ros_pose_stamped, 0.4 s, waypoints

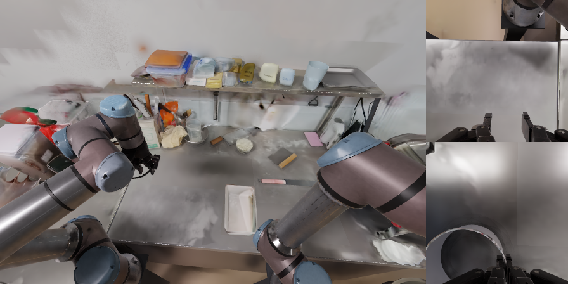R 411 -666 56, 1 -6 -100, 1 100 -6, 4. L 309 250 305, 0 0 -100, 1 100 0, 41. Camera -61 -24 897, 67 3 -74, 6 -100 1
right_pose: {position: {x: 0.4114, y: -0.6665, z: 0.0559}, orientation: {x: 0.005, y: 0.999, z: -0.031, w: 0.003}}
right_gripper: {position: 0.0040}
left_pose: {position: {x: 0.3091, y: 0.2505, z: 0.3050}, orientation: {x: -0.004, y: -1.000, z: 0.001, w: 0.001}}
left_gripper: {position: 0.0406}

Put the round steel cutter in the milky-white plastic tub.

right_pose: {position: {x: 0.3796, y: -0.5108, z: 0.1259}, orientation: {x: 0.233, y: 0.972, z: 0.002, w: 0.004}}
right_gripper: {position: 0.0001}
left_gripper: {position: 0.0404}
